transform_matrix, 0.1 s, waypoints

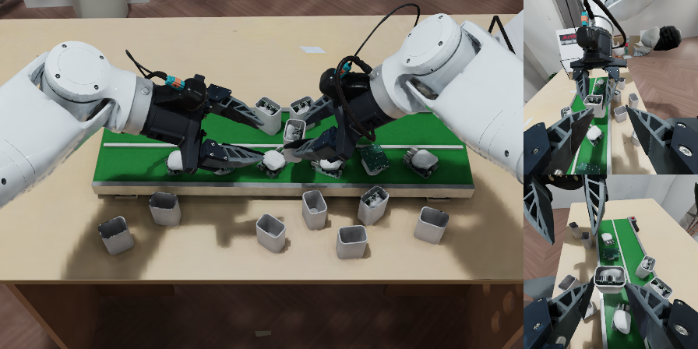R 575 -19 139, 10 68 -72, 99 -15 0, 42. L 534 47 184, 7 -88 -47, -99 -2 -11, 49. Camera 3 -3 869, 57 4 -82, 4 -100 -2
right matrix: 0.106 0.989 0.104 0.575 0.717 -0.149 0.681 -0.019 0.689 0.003 -0.724 0.139; gripper: 0.042
left matrix: -0.091 -0.994 0.067 0.534 -0.470 -0.017 -0.882 0.047 0.878 -0.112 -0.466 0.184; gripper: 0.049

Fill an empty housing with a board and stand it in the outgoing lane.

right matrix: 0.270 0.928 0.256 0.620 0.676 -0.372 0.636 -0.051 0.685 0.001 -0.728 0.122; gripper: 0.000
left matrix: -0.286 -0.955 0.082 0.539 -0.555 0.096 -0.826 0.043 0.781 -0.282 -0.558 0.186; gripper: 0.051
